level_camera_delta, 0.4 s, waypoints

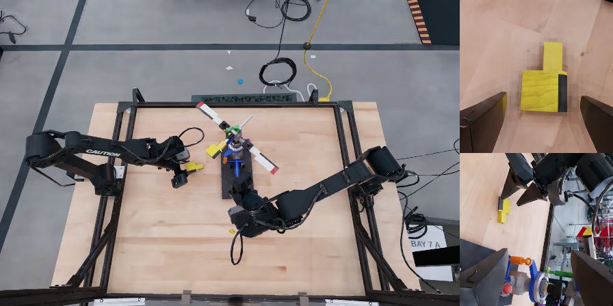R -14 828 252, -65 43 63, -15 -88 45, 50. L -182 990 383, 47 87 16, 31 0 -95, 57. Camera 1023, -2 92 40, 100 2 0

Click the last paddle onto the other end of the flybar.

R500500499500500501501 L511519502500503500501
